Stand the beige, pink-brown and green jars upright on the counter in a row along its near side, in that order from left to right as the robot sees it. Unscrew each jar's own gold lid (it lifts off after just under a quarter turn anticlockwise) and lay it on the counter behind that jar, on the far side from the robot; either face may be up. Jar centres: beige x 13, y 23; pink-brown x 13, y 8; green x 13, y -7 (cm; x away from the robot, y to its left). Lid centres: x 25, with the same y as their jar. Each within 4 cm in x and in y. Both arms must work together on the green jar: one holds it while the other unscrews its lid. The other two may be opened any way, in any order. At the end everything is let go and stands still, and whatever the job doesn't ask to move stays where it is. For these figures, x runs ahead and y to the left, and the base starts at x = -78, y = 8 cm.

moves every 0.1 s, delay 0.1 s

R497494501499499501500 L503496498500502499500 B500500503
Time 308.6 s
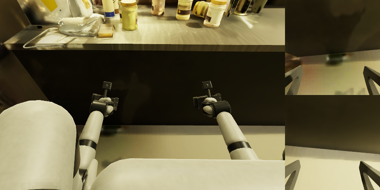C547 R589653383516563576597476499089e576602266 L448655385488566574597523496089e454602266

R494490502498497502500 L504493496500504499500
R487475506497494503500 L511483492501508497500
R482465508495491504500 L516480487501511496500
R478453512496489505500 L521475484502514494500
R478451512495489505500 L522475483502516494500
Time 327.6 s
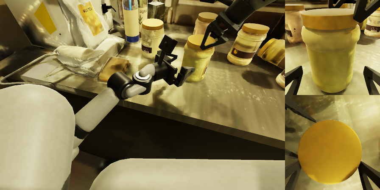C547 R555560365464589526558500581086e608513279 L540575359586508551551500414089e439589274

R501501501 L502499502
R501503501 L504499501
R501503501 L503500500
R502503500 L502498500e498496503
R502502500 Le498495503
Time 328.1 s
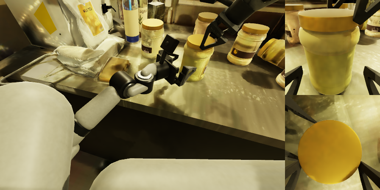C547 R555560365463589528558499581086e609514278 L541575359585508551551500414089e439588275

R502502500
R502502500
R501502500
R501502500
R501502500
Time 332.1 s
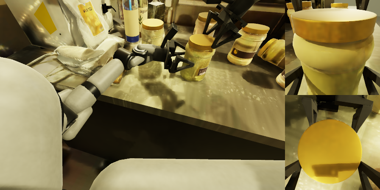C547 R557560369454589498494500600086e607517283 L547576368599510490490500400087e449574296

R496495501500495501490 L502497501500508499490
R496489501500497501490 L501499500499504500490
R496485501e493488500 L502498499
R496485500e493486499
R494482500
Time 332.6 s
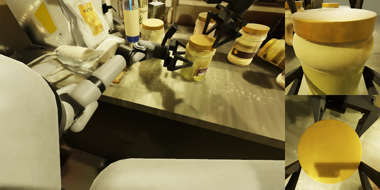C547 R557559369454589494490501600086e606516283 L548576368597510480480500402087e453572299

R495482501
R495483501
R495482500
R495484500
R495484500e494488499
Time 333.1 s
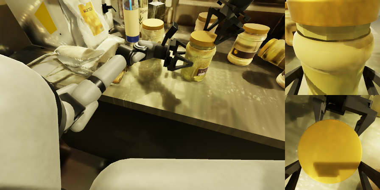C547 R556556369454589494489501599086e605514283 L548576368597510480480500402087e453572299

R499485501e494487498
R501486503
R500488503 L498499501
R500491502
R500491502
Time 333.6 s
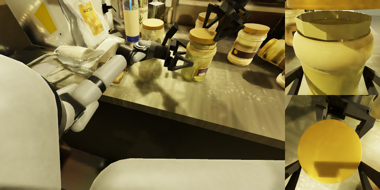C547 R556554368454589494488501599086e603511283 L548576368597510480480500402087e454572299

R501491502
R500491502
R501493502
R501495501
R501497501
R500498500
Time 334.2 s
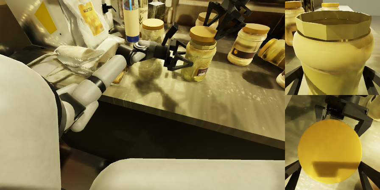C547 R556553369454589495489500599086e603511283 L548576368597510480480500402087e453572299

hold
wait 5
R500499500 L501497499
R501498500 L502495498
R508497499500503500490 L506491490
R514497497500505499490 L511488482
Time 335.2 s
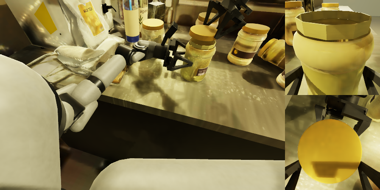C547 R556552369454588495489499599086e604510282 L547575368598511481481498402087e452572299

R523499496500508499490 L518489471
R526502495500510500490 L523495463
R525505495499509500490 L520499465500501499490
R526506495498509499490e504492486 L518499467
R525505495499510499490e503492486 L519499466
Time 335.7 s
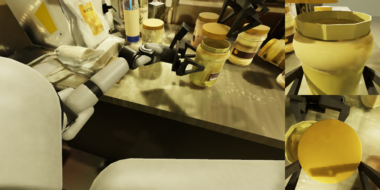C547 R567551367454589502502499600085e607508276 L554572355598510482482499402087e448575295

R528503496500511499490 L522498462
R531502496500511500490 L523498460
R528505494499510500490 L522497462
R526509494498510499490 L520498463
R523518494499510499490 L519499466
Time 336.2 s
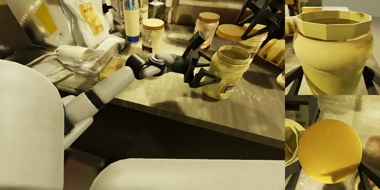C547 R580552365455589510519499598085e609507269 L563572339598510482482498402087e447578291

R521527495499511500490 L517501469
R515538495498509500490 L512501479501500500490
R509544495497507500490 L507501486
R502542495498505500490 L505501492e503506497
R501541496498505500490 L504501493e503506497
